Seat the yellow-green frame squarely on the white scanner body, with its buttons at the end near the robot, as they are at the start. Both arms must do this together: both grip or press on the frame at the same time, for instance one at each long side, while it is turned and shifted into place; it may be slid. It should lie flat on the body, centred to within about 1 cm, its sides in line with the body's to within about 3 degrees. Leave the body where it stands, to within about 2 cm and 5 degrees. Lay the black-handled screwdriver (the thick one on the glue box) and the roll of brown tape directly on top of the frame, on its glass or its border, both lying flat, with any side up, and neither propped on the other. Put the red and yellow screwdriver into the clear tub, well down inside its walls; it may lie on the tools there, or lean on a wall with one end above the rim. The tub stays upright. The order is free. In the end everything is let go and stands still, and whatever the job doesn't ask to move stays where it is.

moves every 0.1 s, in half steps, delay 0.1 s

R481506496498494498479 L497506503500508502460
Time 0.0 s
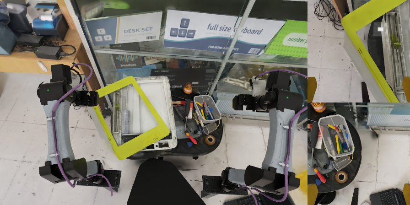C558 R599672354501588548600501495093 L421672360501588547600501498093

R463512492496488499479 L493512506501516504460
R437522485493480497488 L490524510501528506460
R425526476493476495500 L487528515503538505472
R441516476497482495500 L491520516505536505482
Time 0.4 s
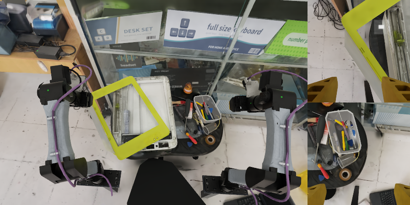C558 R592675353496589545600502505073 L420674360502589545600502492039

R445512475499484494500 L494518520505540505495
R444514478497484495500 L497520521505544505500
R442518478495484495500 L494524520505542503500
R436520479495482495500 L494528520505544503500
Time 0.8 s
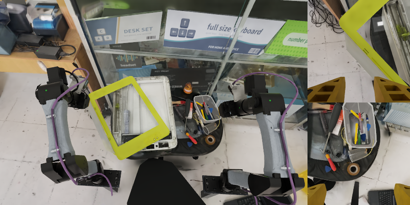C558 R581678350492591541598500519073 L418678362506589545597506476028

R436522477494482493500 L495526522505546505500
R442520478496484493500 L498524519505542505500
R440518481497484495500 L496526519505544505500
R438520481497484495500 L496526517505544503500
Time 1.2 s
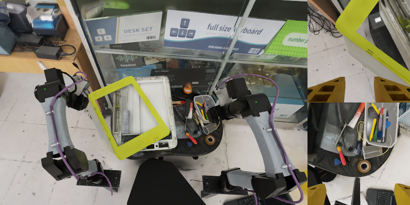C558 R568682347489593535594499533073 L416682364511590543591509459028

R443518484497484495500 L494524518505542503500
R439524485496484493500 L496526517505542503500
R436530488494484493500 L495528515505546503500
R438532489492484493500 L497526513504542501500
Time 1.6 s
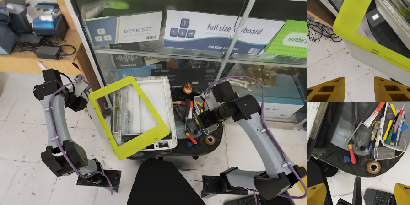C558 R557684343486594532589498545073 L413686366515590541582512444028

R436532490492484493500 L495528515502542502500
R434530490494482493500 L497530515502544502500
R438528489494482493500 L499526513502542502500
R434528490494482493500 L496526511504542501500
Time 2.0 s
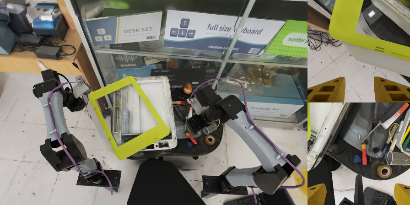C558 R546689340484595525582499557073 L411691368520590538570514430028

R432528489494480493500 L496526511504544501500
R434522490495482495500 L496522511504540501500
R430518491497480497500 L497526513504542501500
R427512494498480498500 L495524513504542501500
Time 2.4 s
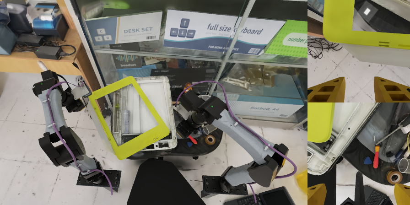C558 R535695336486597518574499568073 L409695370523591534556516418028

R429508493498480500500 L494520512504540499500
R433506494498482500500 L494516512504538499500
R443506494498484500500 L496508511506534499500
R449502493498486500500 L498502511508530498500
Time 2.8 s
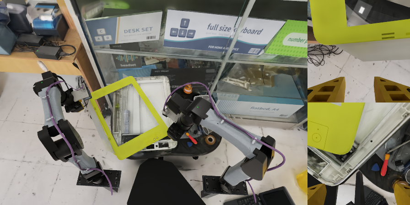C558 R525698335486598514566499575073 L407700371526592529540517410028

R456502494498486500500 L500502510506526499500
R464500494498488500500 L502502508505522497500
R468498495498490500500 L502500508503518497500
R472498494497490503500 L503498505503516495500
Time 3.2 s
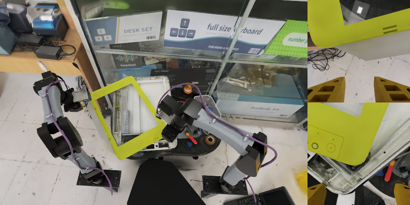C558 R520700334487598512562499578073 L407702372527592527530519406028

R472498494497490503500 L501496506503512495500
R474500494496488501500 L503498503503512493500
R472498492496488501500 L503498503503510493500
R476498493498490500500 L503496503501510494500
